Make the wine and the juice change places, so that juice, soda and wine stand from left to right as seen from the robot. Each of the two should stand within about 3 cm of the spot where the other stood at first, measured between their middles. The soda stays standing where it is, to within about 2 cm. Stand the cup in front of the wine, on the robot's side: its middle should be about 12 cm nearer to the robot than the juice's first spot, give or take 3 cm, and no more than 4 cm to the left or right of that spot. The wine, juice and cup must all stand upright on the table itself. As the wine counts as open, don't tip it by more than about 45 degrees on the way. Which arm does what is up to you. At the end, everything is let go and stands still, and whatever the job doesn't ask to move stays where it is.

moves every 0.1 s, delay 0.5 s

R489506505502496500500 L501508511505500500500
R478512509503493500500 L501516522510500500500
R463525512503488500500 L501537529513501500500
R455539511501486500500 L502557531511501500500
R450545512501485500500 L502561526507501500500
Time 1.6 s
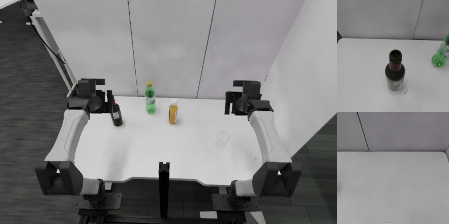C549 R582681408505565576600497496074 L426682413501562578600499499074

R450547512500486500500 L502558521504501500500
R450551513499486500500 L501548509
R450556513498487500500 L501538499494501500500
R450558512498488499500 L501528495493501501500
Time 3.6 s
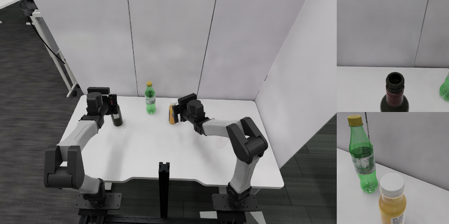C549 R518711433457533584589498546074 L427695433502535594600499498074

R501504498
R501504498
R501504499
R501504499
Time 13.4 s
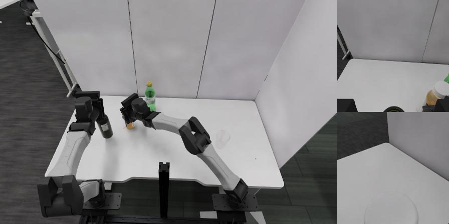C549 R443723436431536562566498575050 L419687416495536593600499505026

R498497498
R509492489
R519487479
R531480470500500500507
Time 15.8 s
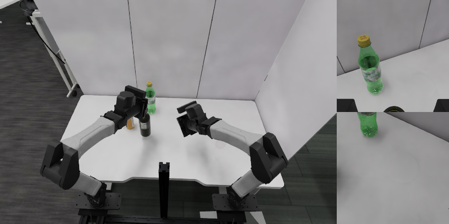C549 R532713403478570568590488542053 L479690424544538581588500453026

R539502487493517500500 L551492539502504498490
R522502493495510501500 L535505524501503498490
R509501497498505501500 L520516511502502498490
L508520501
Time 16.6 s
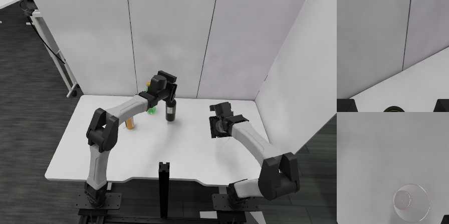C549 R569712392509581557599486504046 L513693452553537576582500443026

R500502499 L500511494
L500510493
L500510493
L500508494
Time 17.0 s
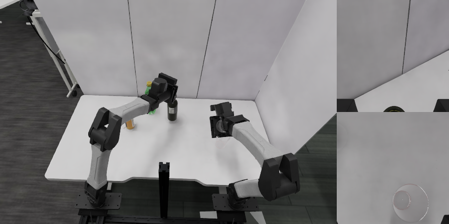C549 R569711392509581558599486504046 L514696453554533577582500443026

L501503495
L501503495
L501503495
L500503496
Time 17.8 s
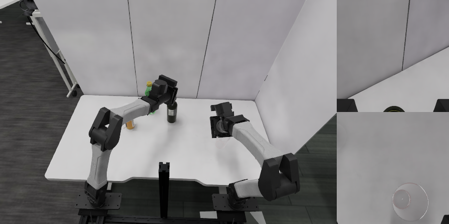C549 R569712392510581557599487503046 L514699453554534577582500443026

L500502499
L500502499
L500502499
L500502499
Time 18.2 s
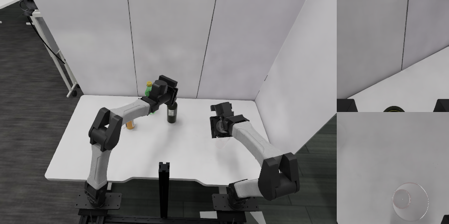C549 R569712392510582557599486503046 L514699452554534577582500442026

L500502499
L500502500
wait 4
R503504512 L500502500499500500521
R506509523500501500500 L500501500499500500521
R508515533 L492497490499500500529
R508516536502500500500 L485491482501500500510
R505519527 L475485470501499500518
R502523517 L470483464502499500512
R499526507 L464491462502498500511
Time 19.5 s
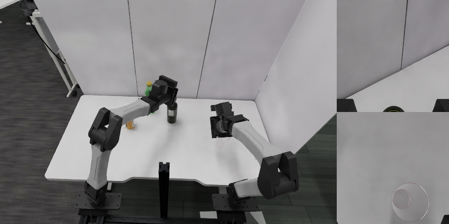C549 R570714393510583555599487502046 L514699451554535576582500442037

R500534497 L459502461
R501537492496499499500 L454517464500496501500
R501534493497499499500 L450526467500495502500
R501522494 L446530472500493502500
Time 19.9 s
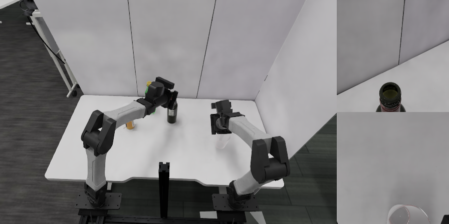C549 R572721404511582556599487499046 L509696443555536575581498442067

R501512495 L442530475500491502500
R501506497 L440529478500489502500
R500505498 L439528481500488502500
R500505497 L437528494500485502500
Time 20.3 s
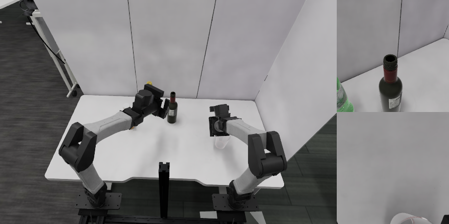C549 R572730405511581557599487500046 L498694427556534576581498442075

R501505497 L435529505500482502500
R500504497499499499460 L436529518499480502500
R500502498500499499460 L438530524498480503500
R500501499500500499469 L448526526498483502500
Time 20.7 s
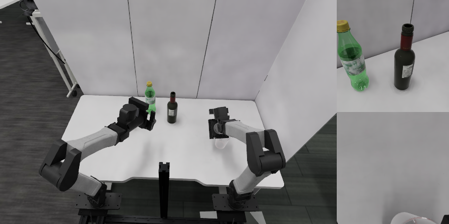C549 R572733405511582556599487500046 L480702416549534580586498448075

R500501499500500500491 L456528523496485503500
R499501499500500500492 L472524513496491503500
R499501499500500500492 L483518507497494503500
L490511504498496502500
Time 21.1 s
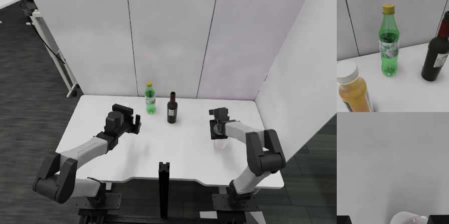C549 R572734404511582556599487500020 L459708417534532589594498465075

L490512503498497502500
R500491499 L490512503498497502500
R500480499 L490512503498497502500
R500470500 L493511501497497502500
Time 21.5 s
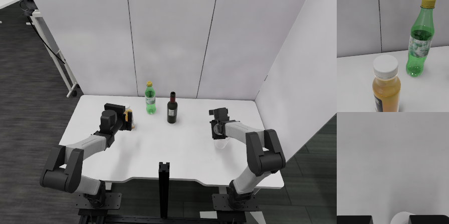C549 R572734404511582556599487501009 L448712423522533592597498477075

R499461506 L495508500498498502500
R497462515507500501492 L496504500
R497466518509500501492 L497503500
R498475514507500501492 L497502500
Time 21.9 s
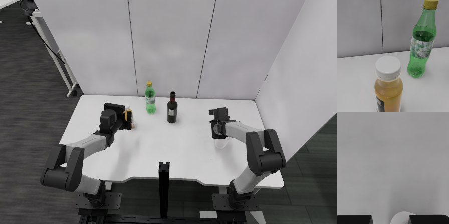C549 R572734403511583555599487501009 L447712424521532592598498478075

R499479510506500501492 L498501500
R498479511506500501492
R498479511506500501492
R498482510506500501492
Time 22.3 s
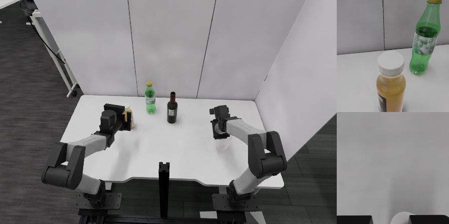C549 R573730401512585551599486501009 L446714424520534592598498479075

R499488506504500501492
R500496502
hold
hold
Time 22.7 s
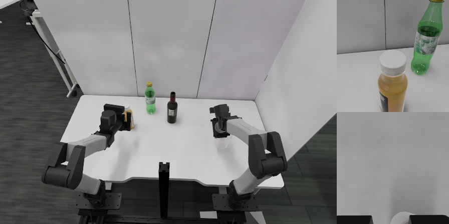C549 R572728402511584552599486501009 L445715424519535592598498480075

hold
R485500502500495500492 L502500510
R472500504500490500492 L504500520
R453501506500484500492 L507500529
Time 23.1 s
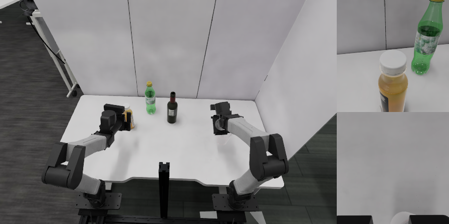C549 R572724404511582556599487501009 L445715424519535592598499480075

R442505506499481499492 L509490538505500499500
R436509506497480499492 L509487540506500499500
R436511507497480499492 L509491537505500499500
R436510508498481499492 L508494534505501499500
R435510507498482498492 L508494532505501499500
R434510507498483498492 L506490524505501499500
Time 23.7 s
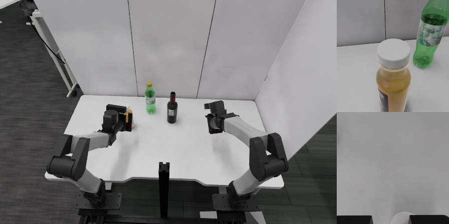C549 R562722406504581559599487511009 L446721427519540590598499480075

R435511507498484498492 L505486517505501499500
R437512505498485498492 L504482513505501499500
R438514504497485498492 L504482513505501499500
R451523503497488497492 L504482512505501498500
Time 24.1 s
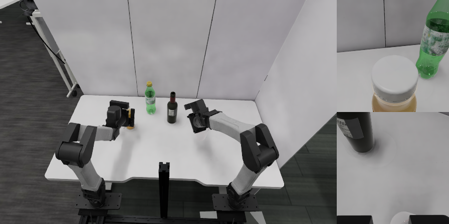C549 R539722408490581558593487534009 L447724437519539590598499480075

R463533502497491497492 L504487509503500499500
R481540500497495497492 L503494504501500499460
R492541499497498497492 L502498502501500499460
R499531498498499497492 L502501499500501499473
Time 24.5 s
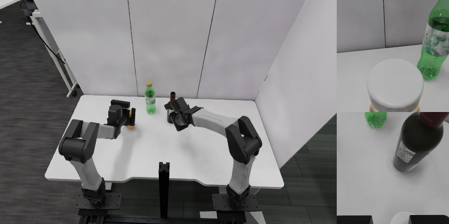C549 R516721411479580556586487550009 L448724439519538591598499480075

R503526494497499496492 L501502499499500500484
R505526491496499495492 L501502499499500500484
R506526491495499495492 L501501499500500500484
R506526491495499495492
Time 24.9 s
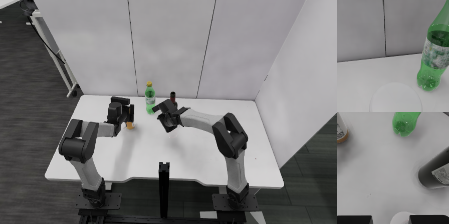C549 R504727412474580554581488557009 L448720442519534592598500480054

R506526491495499495492
R505523492496499496492 L500489499
R503514495498499498492 L500476499
R500504498 L500464499
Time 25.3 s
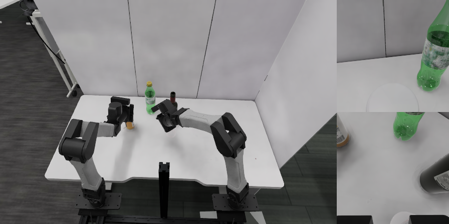C549 R502727413473579555581488557009 L448720442519534592598500480049

L501452501503500499490
L501452505507500498490
L502453509510500497490
L502458509511500497490
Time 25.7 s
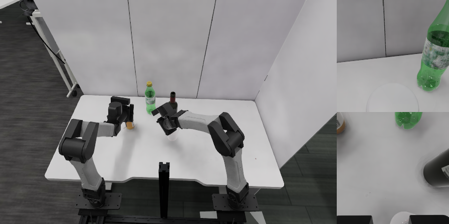C549 R504733411476582552580487558009 L448720442519536591598500480049

L502463508510500498490
L502465507509500498490
L502465507509500498490
L502468507508500498490
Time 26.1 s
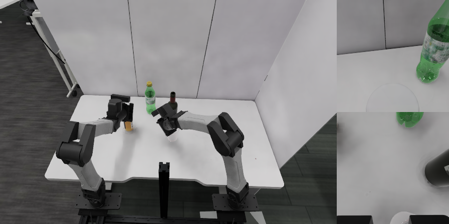C549 R504734411476582552580487559009 L447719440518544588598500480049

L501477505506500498490
L501491502
hold
L501503500
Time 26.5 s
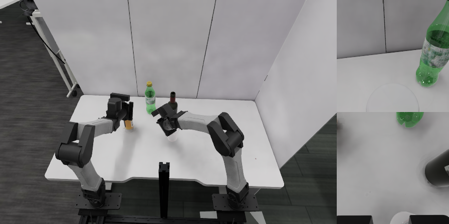C549 R504734411476582552580487559009 L448716440518541589598500480049

L500503500
L500503500
L500503500
L501504499
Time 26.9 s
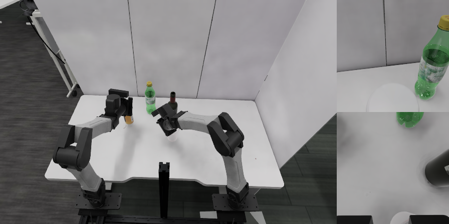C549 R504734411476582552580487559009 L448708442519535592598499480049

L501504499
L500504499
L500505499
L500505499
R501499500500500500522 L485505502499496501490
R500500500500500500522 L470506506499492501490
R500487500500500500525 L451509510499488500490
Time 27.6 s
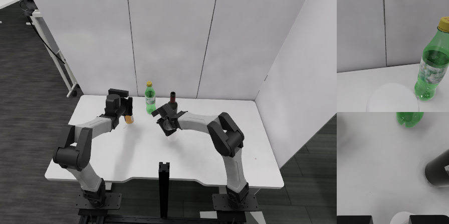C549 R504734411476582552580487559009 L448707442519534592598499480049

R499471502 L439513513499485500490
R498453504502500501510 L453525509498489501490
R493435510505500505508 L473534504497493501490
R506434503507499507506 L490539499496498501490
R522444492507497507500 L498545493494500501490
R538460479504496504500 L499538491494500501490
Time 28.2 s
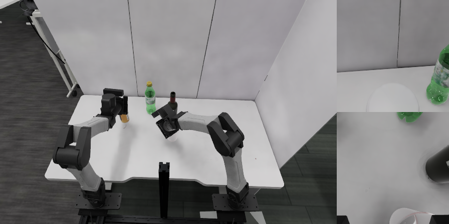C549 R506735409478584549579486559035 L438707445511533594599499489049

R551477473501496501500 L499527491494500501490
R554485472500497500500 L499516493496500501490
R552486471500496500500 L499512494
R542485476501496501500 L499512494
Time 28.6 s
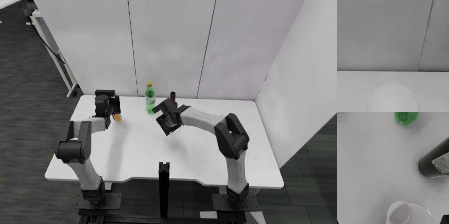C549 R508722407477584549579486560045 L427712448503530595600499497049

R534486482501497501500 L499512494497500500490
R519491491 L499512494497500500490
R510496497 L500509496
R504499501 L500506498
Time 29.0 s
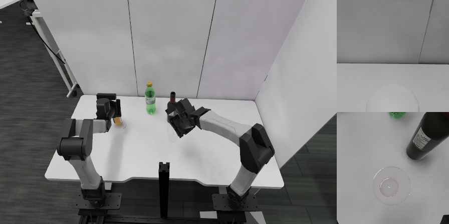C549 R524714397474583550577487562045 L427717447503533594600499497049

R504499501 L500503499
R503498502
R503498502
R503498502
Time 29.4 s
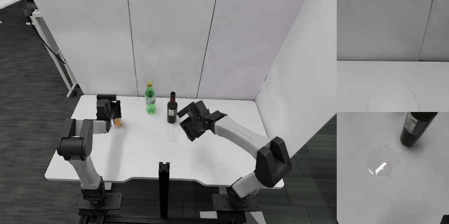C549 R534710391472582550576487564045 L427719446503534594600499497049

R502498501
R501497501
R499497501
R499498501
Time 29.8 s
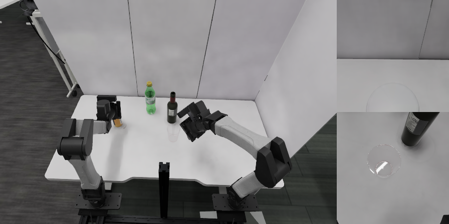C549 R534710390472582549575487564045 L427720446503535594600499497049

R499498501
R499498501
R499498501
R499498501
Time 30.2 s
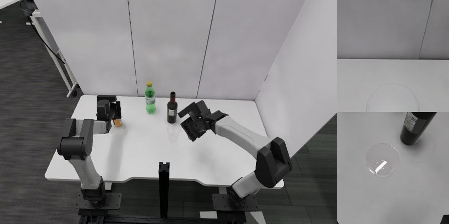C549 R535710391472583549576487564045 L427720446503535594600499497049

R499498501
R499498501
R499498501 L501501500500500500517
R499498501 L500500500500500500517
R499498501 L500501500500500500514
R499498501 L499503499
R499498501 L499503499
R499498501 L499503499
R499498501 L499503499
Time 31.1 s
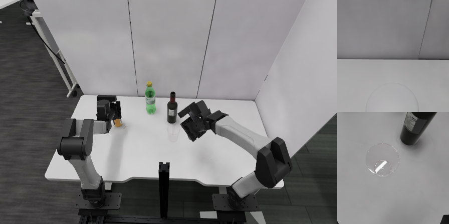C549 R535710390472583549576488564045 L428720446503534594600499497059

L499498486
L499494473499499501505
L497486458499499501508
L495474454502498501506
L489469452504497500500
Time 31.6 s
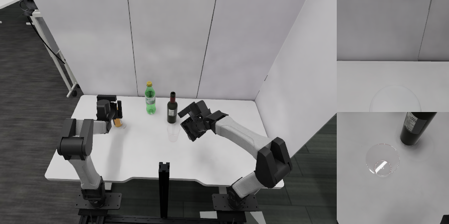C549 R535710391472583549576487564045 L428719446504533594600499497064

L483471450504495500500
L476475449503492500500
L470476449503490501500
L472479457503490501500
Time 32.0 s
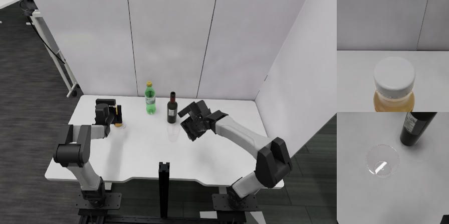C549 R535710391472582549576487564045 L428720436504538592600499497071

L475481466503491501500
L484490480502494501500
L491497491501496501500
L496502496
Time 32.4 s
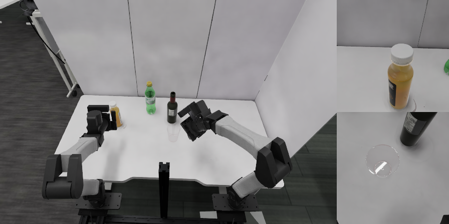C549 R535710391472582549576487564045 L423711418499537593600499501071

L497504496
L497503497
L497503497
L497501498
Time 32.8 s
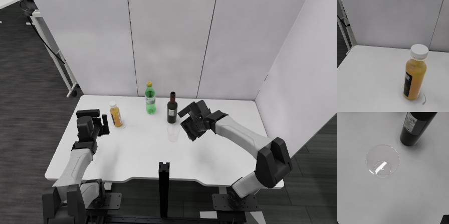C549 R535710391472582549576487564045 L416705408492534594600499509071

L497500498
L498500499
hold
hold
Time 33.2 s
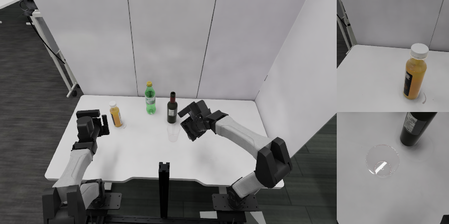C549 R535710391472582549576487564045 L416706407491534594600499509071

hold
hold
hold
hold
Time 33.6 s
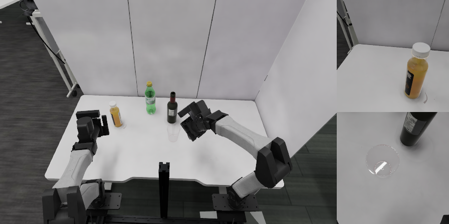C549 R535710391472582549576487564045 L416706407490534593599499511071

hold
hold
hold
hold
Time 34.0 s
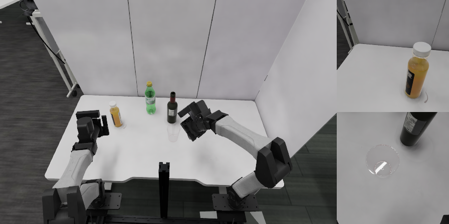C549 R535710391472582549576487564045 L415706407490534593599499511071

hold
hold
hold
hold
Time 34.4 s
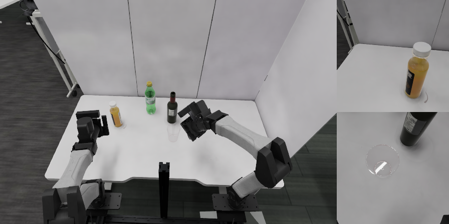C549 R535710391472582549576487564045 L415706407490534593599499511071

done
